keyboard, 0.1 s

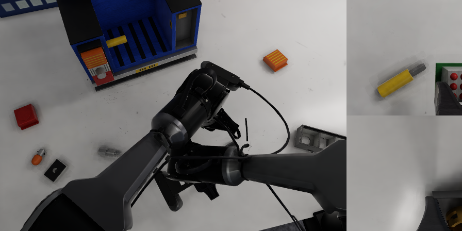R 67 666 122, 22 97 12, -49 1 87, 44. L 76 593 229, 13 97 19, 85 -1 -53, 17. Camera 683, 0 93 37, 100 0 0

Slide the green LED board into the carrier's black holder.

R> s1 q2 x12 L> a5 r2 w1 q2 x15
